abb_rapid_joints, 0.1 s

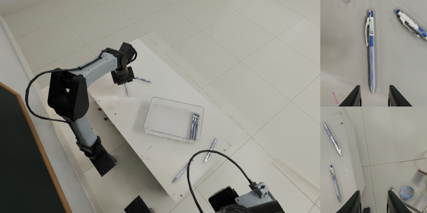R joints -23 73 88 -77 -5 -11, 259 -285 277, 45 -11 -89, -20 -98 2, 28. L joints 26 105 79 -54 -10 -41, 327 379 89, 8 23 -97, 92 -38 -1, 29. Camera 134 -118 809, 29 33 -90, 75 -67 0
T_ROB_R: MoveAbsJ [-23.3,73.1,87.5,-77.4,-4.7,-10.6], vmax, fine, tool0;
T_ROB_R: g_MoveTo 28.3;
T_ROB_L: MoveAbsJ [25.5,104.7,79.1,-54.2,-9.8,-40.8], vmax, fine, tool0;
T_ROB_L: g_MoveTo 29.3;

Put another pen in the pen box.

T_ROB_R: g_MoveTo 28.4;
T_ROB_L: MoveAbsJ [26.2,107.1,76.9,-50.0,-9.8,-40.5], vmax, fine, tool0;
T_ROB_L: g_MoveTo 30.2;
